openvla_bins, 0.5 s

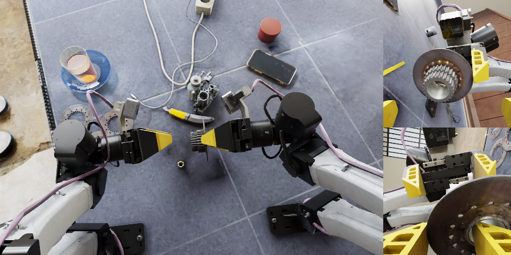R 33 27 532, -99 12 5, 6 10 99, 38. L -55 24 544, 98 -18 8, 9 1 -100, 94. Camera 694, 0 -30 -95

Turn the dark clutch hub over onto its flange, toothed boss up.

128 128 128 129 127 129 0 135 132 129 126 134 139 255
